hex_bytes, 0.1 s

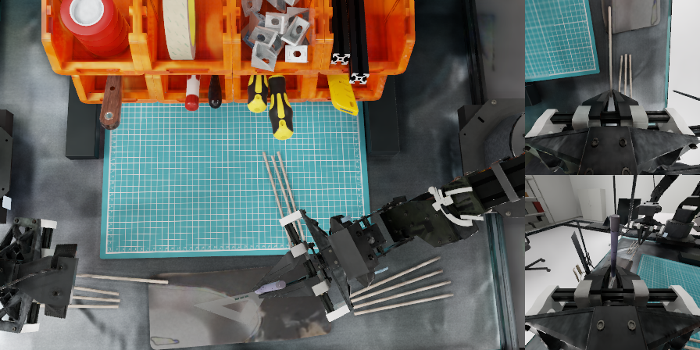R 37 675 -30, -88 18 -43, -44 0 90, 7. L -270 751 -12, 32 95 -3, -9 0 -100, 3. Camera 791, 5 98 19, 100 -5 0

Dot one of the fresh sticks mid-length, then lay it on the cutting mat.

800800800800800800FFF85B80781B80B7F77C7FFF
